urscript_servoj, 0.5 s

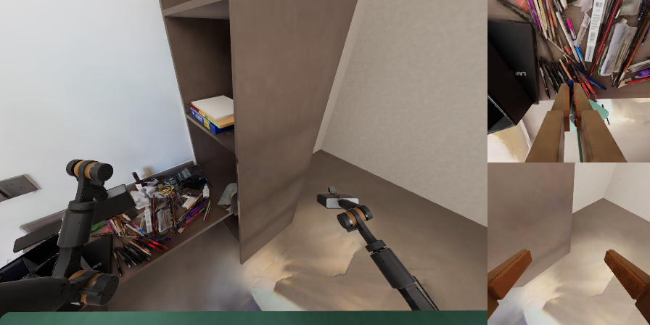R joints 118 -88 73 77 -8 -51 -158, 636 -421 89, 81 0 -59, -1 -100 0, 72. L joints -115 -86 98 -113 -6 134 -47, 443 489 172, 6 4 -100, 60 -80 0, 3. Base. Camera 56 2 747, 80 0 -60, 0 -100 -1
servoj([2.0532, -1.5357, 1.2675, 1.3365, -0.1353, -0.8973, -2.7623]) # right
rq_move(0) # right
servoj([-2.0017, -1.4996, 1.7037, -1.9671, -0.0985, 2.3331, -0.8136]) # left
rq_move(246) # left
set_base([0.000, 0.000, 0.0000])

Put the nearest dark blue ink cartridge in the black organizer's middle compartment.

servoj([-2.0097, -1.3979, 1.5274, -2.2013, -0.1502, 2.5646, -0.7628]) # left
rq_move(255) # left
set_base([0.000, 0.000, -0.0001])
